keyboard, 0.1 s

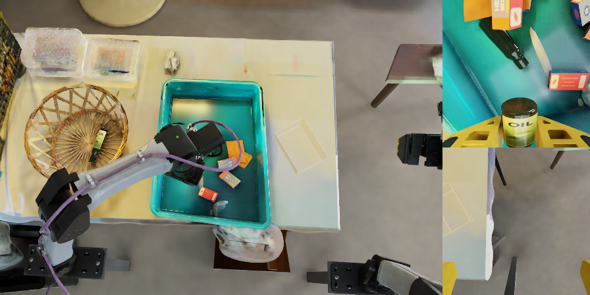R 440 804 257, 0 90 44, 100 2 -3, 93. L -93 1011 248, -3 100 2, 92 3 -39, 20. Camera 1116, 0 95 30, 100 0 0

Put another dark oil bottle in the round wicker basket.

L> a13 r3 w3 x3
